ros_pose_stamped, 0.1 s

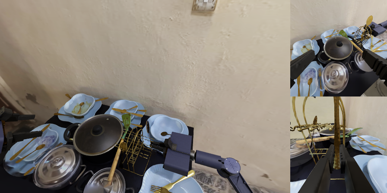R 644 -36 131, 35 93 -13, 94 -35 0, 8. L 596 336 321, 58 -58 -57, -70 -71 0, 82. Base. Camera 359 1 626, 78 0 -63, 0 -100 0
right_pose: {position: {x: 0.6445, y: -0.0355, z: 0.1308}, orientation: {x: -0.617, y: -0.426, z: -0.543, w: 0.378}}
right_gripper: {position: 0.0077}
left_pose: {position: {x: 0.5964, y: 0.3365, z: 0.3210}, orientation: {x: 0.821, y: -0.335, z: 0.426, w: 0.177}}
left_gripper: {position: 0.0820}
base: {forward: 0.0000, left: 0.0000, turn_left: 0.000}

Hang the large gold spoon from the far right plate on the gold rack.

right_pose: {position: {x: 0.6470, y: -0.0309, z: 0.1202}, orientation: {x: -0.617, y: -0.427, z: -0.543, w: 0.377}}
right_gripper: {position: 0.0000}
left_pose: {position: {x: 0.5964, y: 0.3364, z: 0.3210}, orientation: {x: 0.821, y: -0.335, z: 0.426, w: 0.177}}
